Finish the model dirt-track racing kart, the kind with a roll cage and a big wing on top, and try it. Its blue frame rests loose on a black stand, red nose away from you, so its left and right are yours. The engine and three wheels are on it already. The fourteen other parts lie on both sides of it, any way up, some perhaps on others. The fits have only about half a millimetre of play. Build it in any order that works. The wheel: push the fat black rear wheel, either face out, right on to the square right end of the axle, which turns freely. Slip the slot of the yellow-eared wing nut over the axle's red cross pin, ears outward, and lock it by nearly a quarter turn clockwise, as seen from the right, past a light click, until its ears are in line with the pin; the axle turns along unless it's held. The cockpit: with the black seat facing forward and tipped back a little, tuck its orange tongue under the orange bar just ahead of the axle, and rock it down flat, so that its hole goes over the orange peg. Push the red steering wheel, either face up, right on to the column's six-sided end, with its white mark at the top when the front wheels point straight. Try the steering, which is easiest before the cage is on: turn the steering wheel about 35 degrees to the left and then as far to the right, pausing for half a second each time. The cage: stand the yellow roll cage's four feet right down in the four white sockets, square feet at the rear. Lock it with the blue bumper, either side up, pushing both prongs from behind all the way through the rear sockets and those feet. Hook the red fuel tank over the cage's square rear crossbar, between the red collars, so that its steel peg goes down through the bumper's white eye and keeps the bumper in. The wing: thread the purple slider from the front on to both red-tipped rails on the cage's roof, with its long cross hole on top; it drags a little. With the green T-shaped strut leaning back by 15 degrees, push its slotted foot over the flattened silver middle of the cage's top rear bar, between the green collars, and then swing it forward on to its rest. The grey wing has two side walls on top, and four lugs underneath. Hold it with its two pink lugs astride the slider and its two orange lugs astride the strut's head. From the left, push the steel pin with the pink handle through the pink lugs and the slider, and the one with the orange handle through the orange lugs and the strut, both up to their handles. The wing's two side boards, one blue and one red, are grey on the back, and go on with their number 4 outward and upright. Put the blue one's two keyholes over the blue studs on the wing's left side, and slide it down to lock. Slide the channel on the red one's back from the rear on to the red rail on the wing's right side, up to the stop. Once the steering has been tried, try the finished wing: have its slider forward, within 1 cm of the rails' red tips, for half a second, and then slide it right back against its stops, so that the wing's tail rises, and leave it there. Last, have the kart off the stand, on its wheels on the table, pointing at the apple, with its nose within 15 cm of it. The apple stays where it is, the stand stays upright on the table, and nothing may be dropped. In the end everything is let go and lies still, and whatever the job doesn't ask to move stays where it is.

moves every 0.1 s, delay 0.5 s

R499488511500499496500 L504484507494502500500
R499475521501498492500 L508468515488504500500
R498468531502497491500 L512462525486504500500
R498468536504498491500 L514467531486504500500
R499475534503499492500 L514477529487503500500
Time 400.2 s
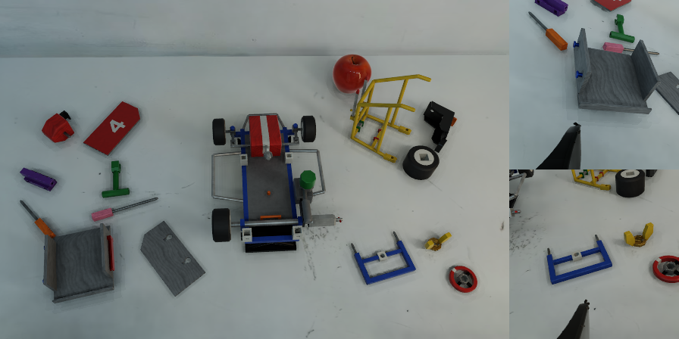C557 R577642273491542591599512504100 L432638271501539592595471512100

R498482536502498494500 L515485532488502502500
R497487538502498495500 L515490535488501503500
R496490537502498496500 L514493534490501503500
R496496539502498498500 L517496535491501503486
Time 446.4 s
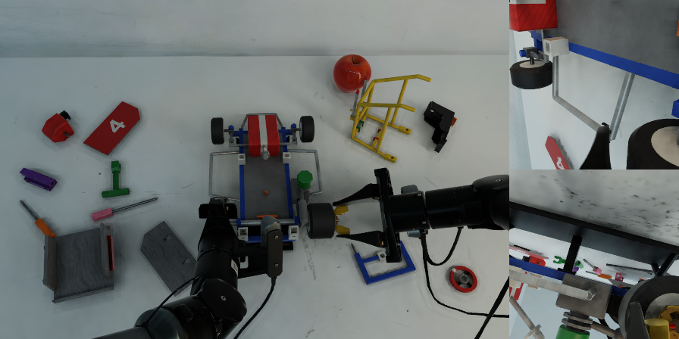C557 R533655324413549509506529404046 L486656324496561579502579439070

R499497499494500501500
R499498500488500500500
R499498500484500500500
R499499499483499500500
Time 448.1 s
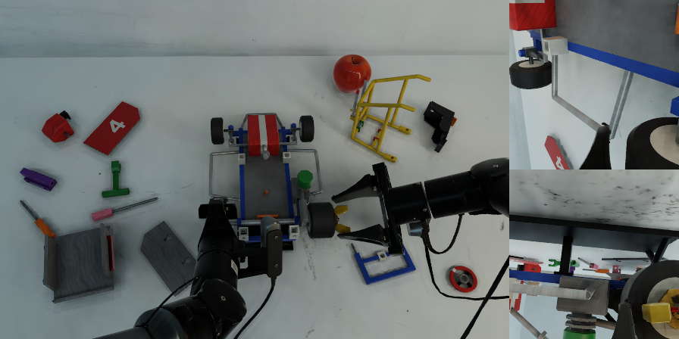C557 R532653324413549501506512401056 L486656324495561579502579439070

hold
hold
R509495501 L500498497
R517488501 L500496495
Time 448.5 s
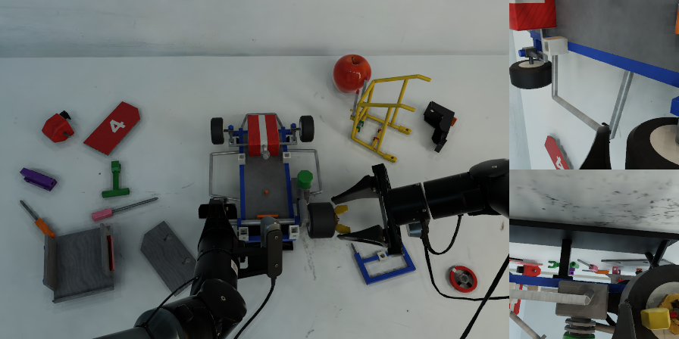C557 R532654324413549501506511401056 L486656324495561579502579439070

R524480510503501493500 L500493491
R528472519505502486500 L499492489
R520476516505502488500 L499494491
R520488512505501485500 L499492488499499500500
R523499510505499481500 L500490484499498499500
R527506511507497477500 L503489482500498495500
R529508511507496476500 L505490483500497492500
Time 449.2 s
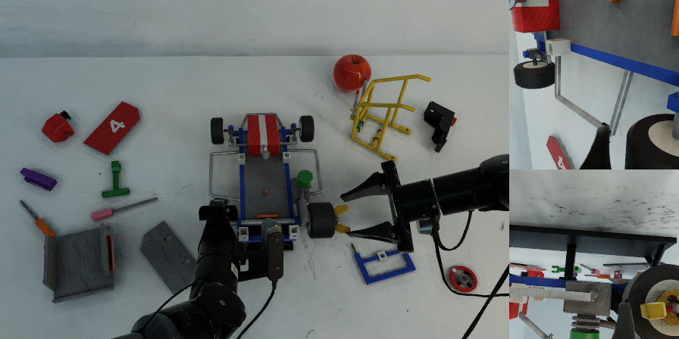C557 R537652325415553501505511401056 L487654322497560580502580440070

R530511511508495476500 L507493487500496490500
R530512510507495476500 L507495490500496489500
R531513511508494476493 L507496491499495489500
R532512512508493476493 L507497491499496489500
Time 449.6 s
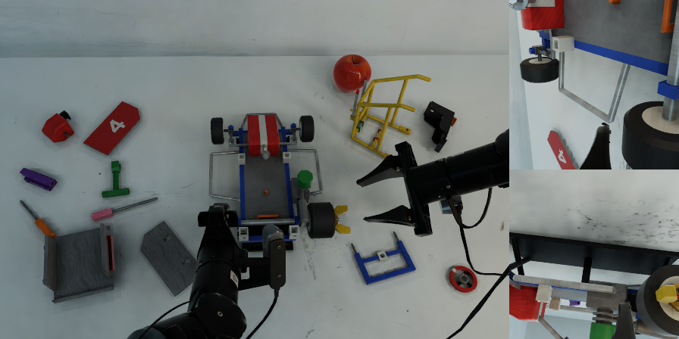C557 R544649330426567504508514401056 L487651318497561580504580440070

R533512514508493476492 L508496492499496489500
R533512515508492476494 L509497492499496489500
R533511517508492476492 L510497492499497489500
R533510518508491476494 L510497491499497488500
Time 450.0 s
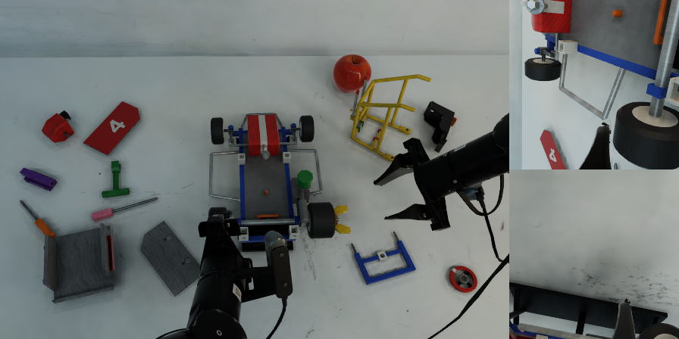C557 R554654332446584505519517403055 L490648314501560580514579441070

R532507520508491476492 L509497491499497488500
R532505521508491477494 L510497491499497488500
R530503522509490477492 L511497491499498488500
R529501524509490478494 L511497491499498489500
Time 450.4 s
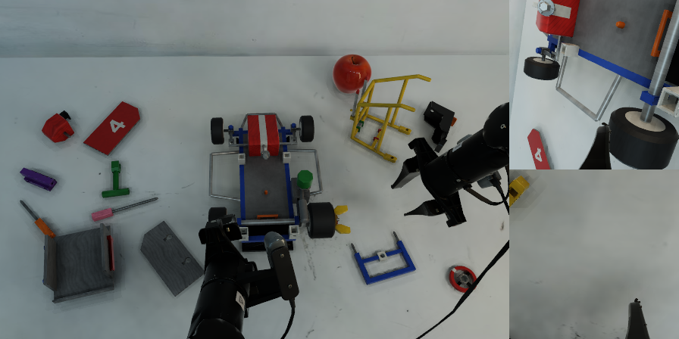C557 R564658335469595507532518407044 L493646311505559580526577442070

R526498526510489478493 L511497491499498489500
R525495528510488478495 L512496491499498489500
R521493530511488478500 L511496492499498488500
R519491532511488479500 L511496492500498488500
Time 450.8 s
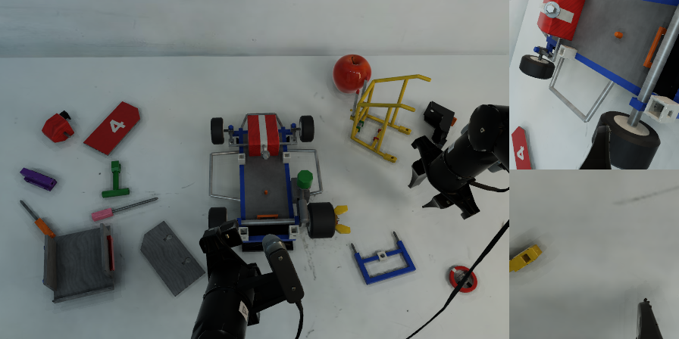C557 R574662340493599512546514412034 L495644309509559581538573443070

R514489533511488481500 L510497492500498489500
R510488531511488483500 L509497492499498491500
R506489527510490486500 L507497494499498493500
R503489523509492489500 L505497496500498494500
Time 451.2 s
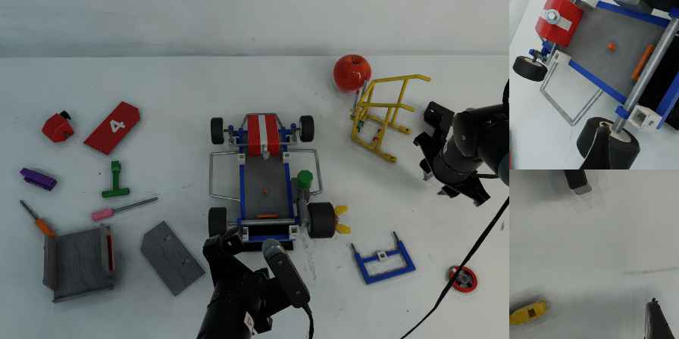C557 R582663347515597521559508420027 L498643306513557581549567444070

R501490519507494492500 L503498497500498495500
R499491517506494494500 L502498498500498496500
R499491515506495495500 L501498498500499497500
R498492514506495495500 L501498499
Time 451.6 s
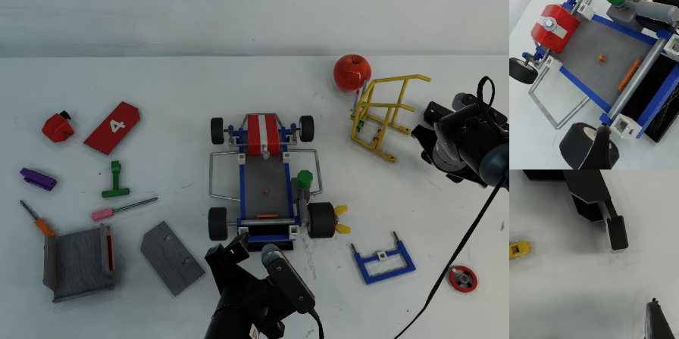C557 R586661356530589534570503429027 L502642304518556581557561445070

R498492514505495495500 L502498499500499497500
R498492514505495495500 L502498498
R499493511504496497500 L502498499
R499493508503498498500
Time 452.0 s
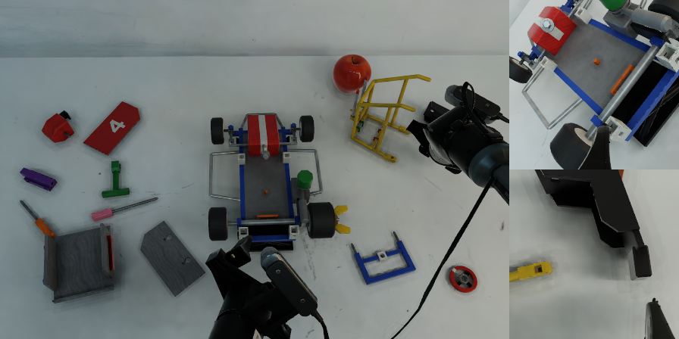C557 R587660361535584541575501434027 L503641302520555581562557446070

R499494506503498499500
R499494505
R499495504
R499496503
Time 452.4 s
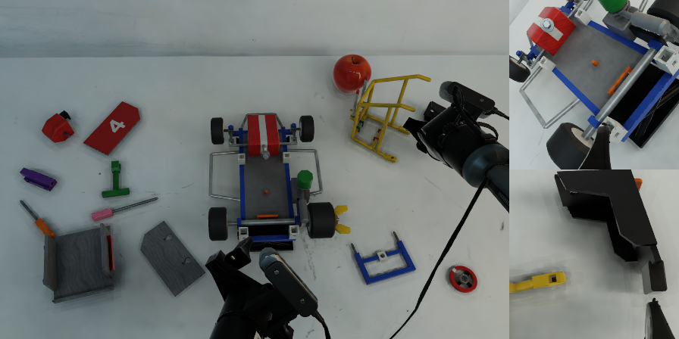C557 R587659364537581545578499437027 L503641302521555581564555446070

R500496503
R500497502
R500497501
R500498501
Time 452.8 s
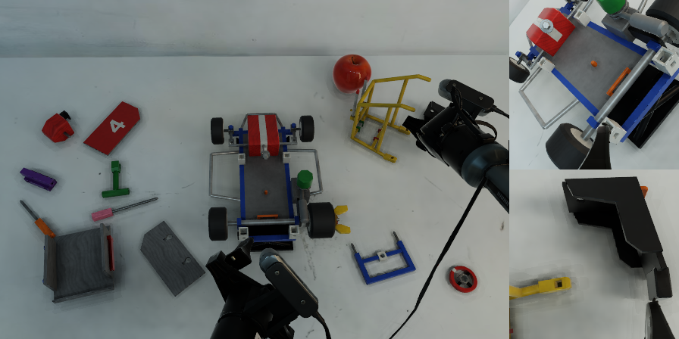C557 R587659365537580547578500438027 L504641302521555581564555446070

R500498500
hold
hold
hold
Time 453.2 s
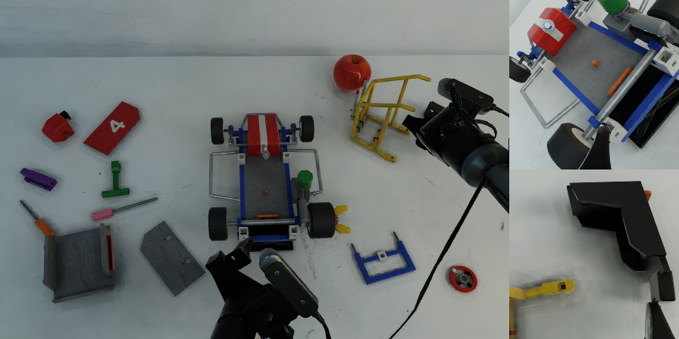C557 R586658365537579548579500439027 L503641302521555581564555447070

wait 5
R503508505
R506514509
R507517510
R508518510
R509515509
R509512508
R508511507
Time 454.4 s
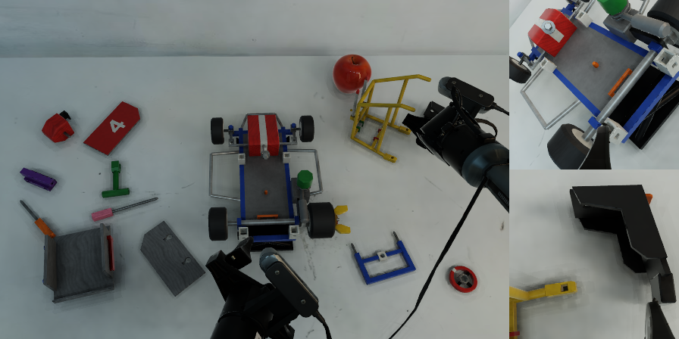C557 R586658366537579549579501439027 L504640302521555581564555447070

R507509506
R507509506
R507509506
R507510506
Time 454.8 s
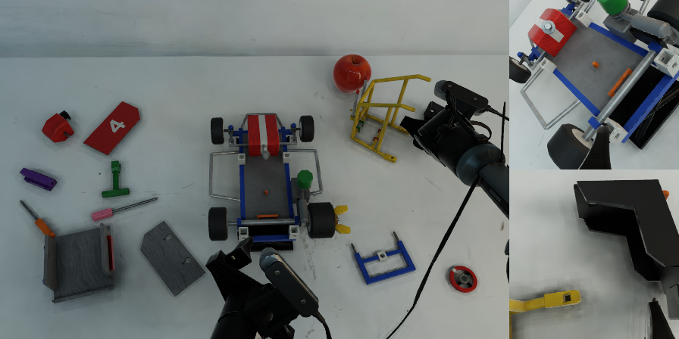C557 R587663369537579549579501439027 L504640302521555581564555447070

R506508504
R505506503
R505504502
R504503502
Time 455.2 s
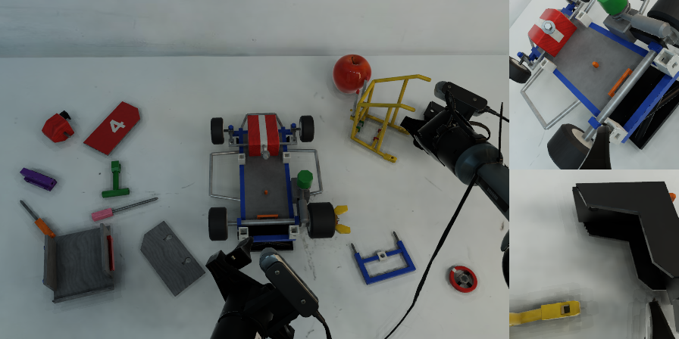C557 R588665370537579549579501439027 L504640302521555581564555447070

R504503502
R504503501
R504503501
R503502500
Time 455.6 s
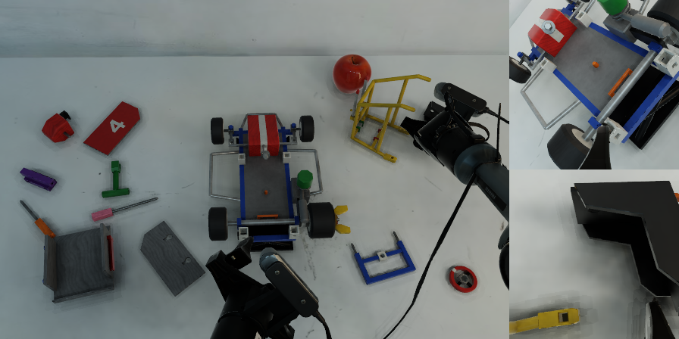C557 R589666371537579549579501439027 L504640302521555581564555447070

hold
hold
R499500500500500499474
R499500500500500499474
R499500500500500500489
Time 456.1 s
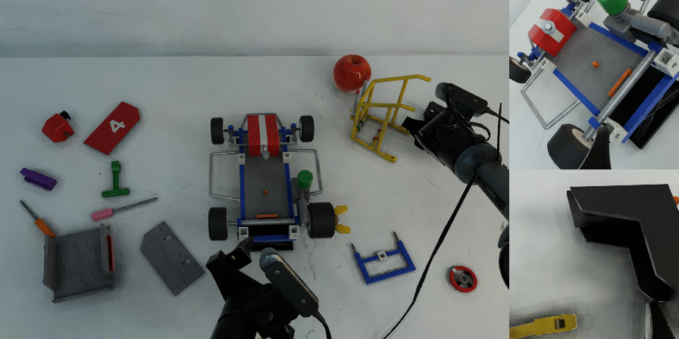C557 R590667371537579549579501439027 L504640302521555581564555447070

R499500500500500500491
R498500500500500500492
R498501500500500500492
R499490500
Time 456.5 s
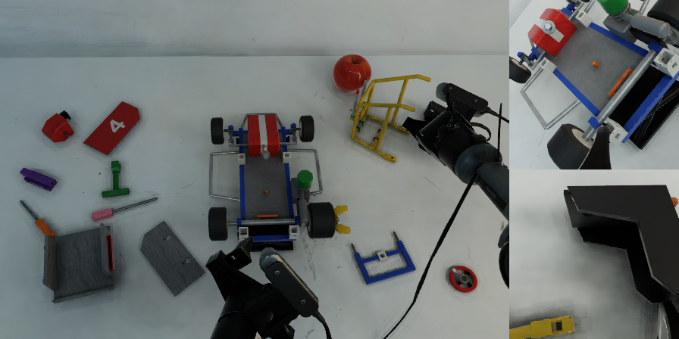C557 R590667371537579549579500439011 L504640302521555581564555447070

R501479500
R497467503502500500492
R493456507504501502492 L500499500
R490451510506501503492
R487451510507501504492
R483453509507500504492
R482454509508500504492
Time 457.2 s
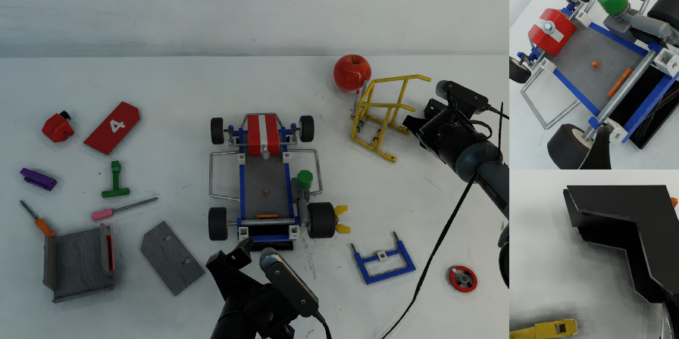C557 R590665372537579549580500440010 L504640302521555581564555447070

R486465506506500503492
R486465504506500504492
R485461504506500505492
R483456504507499506492
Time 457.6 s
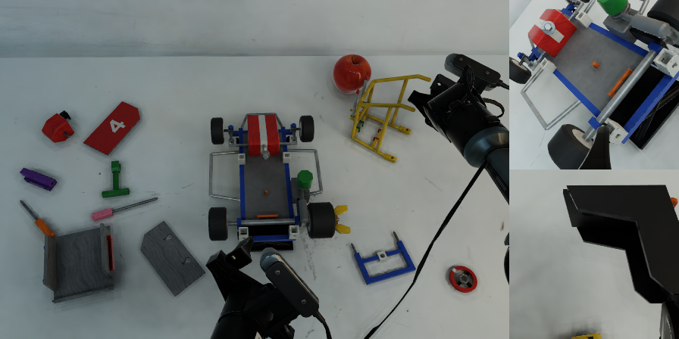C557 R588651376537576553579505438010 L504640302521555581564555447070

R486463502506499504492
R484463500506499505492 L500499500
R482461499506499506492
R480456498506498507492
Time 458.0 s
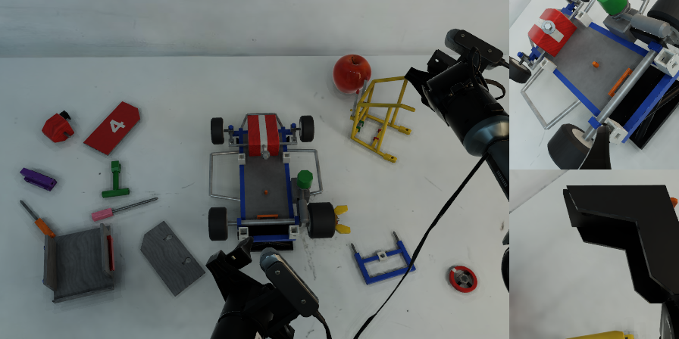C557 R583640379534573559578513439010 L504640302521555581564555447070

R484463498505498505492
R483463495505498506492 L500499500
R480463493505498508492 L500499500
R477459491506497509492
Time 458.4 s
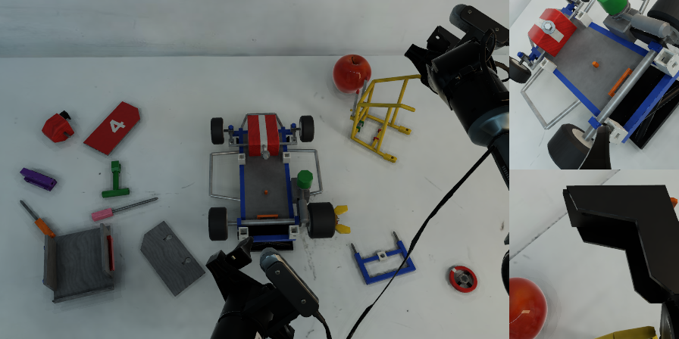C557 R579630381531571564578520440010 L504640302521555581564555447070

R481465492505497507492
R479466489504497509492 L500499500
R475467486503496511492
R471465482502495514492 L500499499501500499500
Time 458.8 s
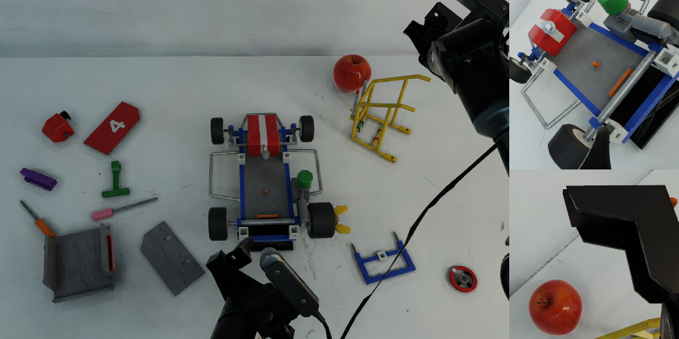C557 R573618381525569568576529443010 L504640302521555581564555447070

R477471486502496510492
R474476482500495512492
R471480477498495515492
R472483477498495515492
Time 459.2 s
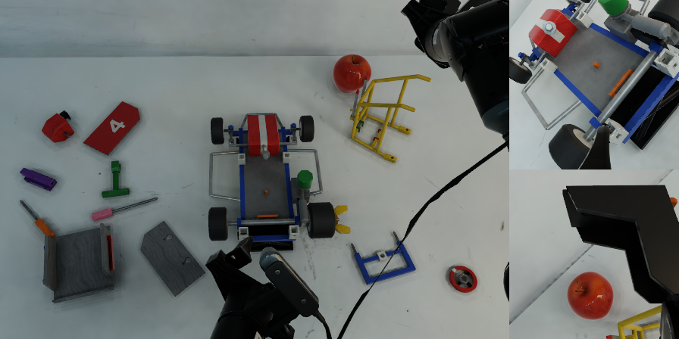C557 R567609379518567572575538445010 L504640302521555581564555447070

R469487473495495517492 L499501500
R466493470492495519492
R474497476493497515492
R473501473492497516492
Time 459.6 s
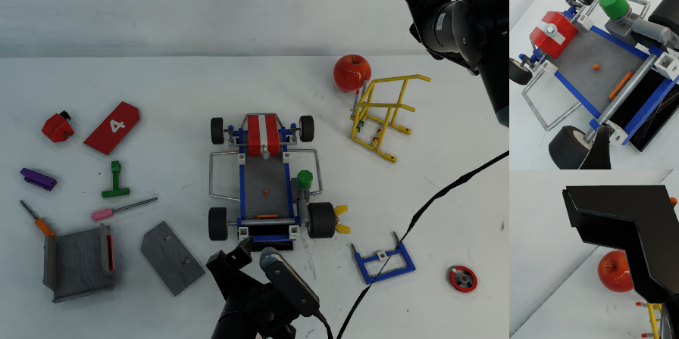C557 R560602374507569572571547448010 L504639302521554582565555447070

R472503470490497518492
R477502476492498514492
R476502474491498515492 L500500500
R475505469488498516492 L500499500
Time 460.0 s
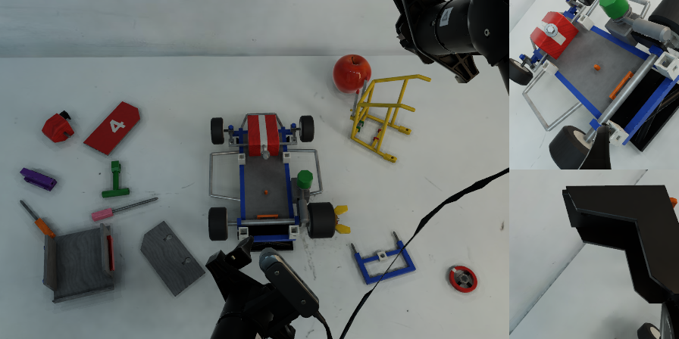C557 R551598366492572568564556448010 L504639302521554582565555447070

R480503475491498513492
R478504472489499515492
R476506468487499517492
R481504475490500513492
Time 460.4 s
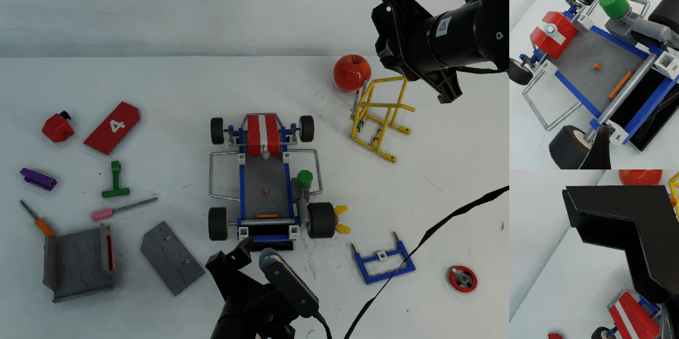C557 R544600359479577561556560443010 L504640302521554582565555447070

R480505472489500514492
R478507469487500515492
R474508463484501518492 L500499500
R472509462483501520492 L501499500
